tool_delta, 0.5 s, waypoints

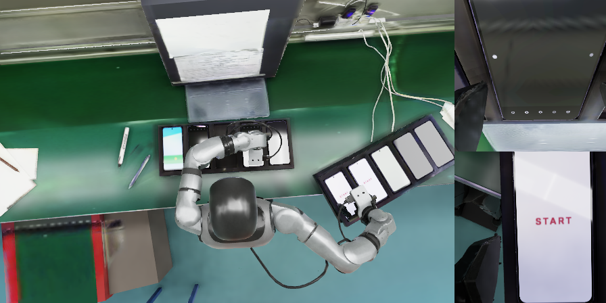R 427 1166 15, -23 88 42, 87 0 48, 79. L 95 1219 241, -1 97 23, -100 0 -5, 79. Camera 1257, 0 99 15, 100 0 0

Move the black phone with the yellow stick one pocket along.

R500500500500500500501 L499677480499500498501
